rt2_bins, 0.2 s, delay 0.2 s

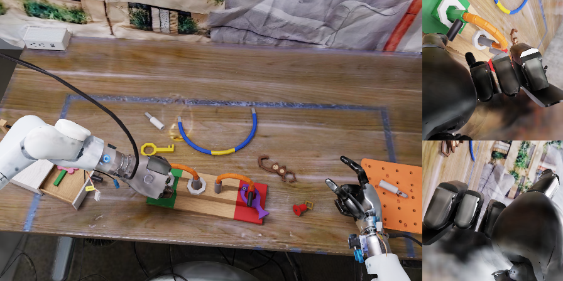R 477 -303 168, 56 80 22, -80 46 38, 94, tips -13 -112 245, -14 -225 244, 9 -146 145, 33 -145 138, 48 -147 128. L 430 141 132, 46 -5 -89, -12 -99 -1, 36, tips -38 146 232, -38 192 232, -13 155 133, 7 158 128, 24 168 121. Camera -8 -32 1105, 51 4 -86, 8 -100 0

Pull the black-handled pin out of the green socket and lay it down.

0 128 128 128 128 128 128 0 128 128 128 128 128 128 128 128 128 128 128 128 128 128 128 131 128 123 128 128 128 160 128 128 128 128 128 128 128 128 128 128 128 128 128 128 128
